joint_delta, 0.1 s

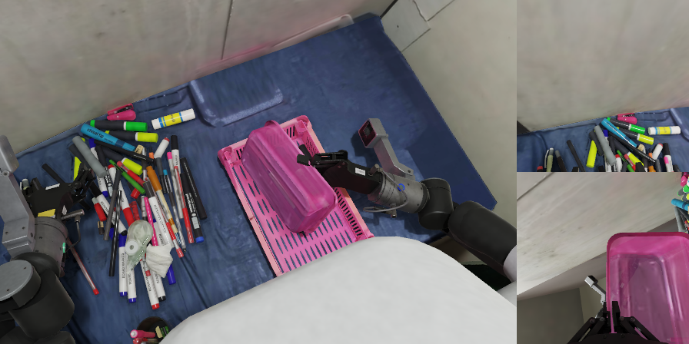R joints -24 35 -10 -84 109 51 49, 323 -160 185, 59 76 27, -11 41 -91, 2. L joints 8 17 3 -125 -25 61 7, 460 205 213, 78 -15 -61, -16 -99 3, 70. Camera 102 29 906, 31 -15 -94, -44 -90 0

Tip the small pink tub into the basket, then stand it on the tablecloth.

R500500500500500501500498
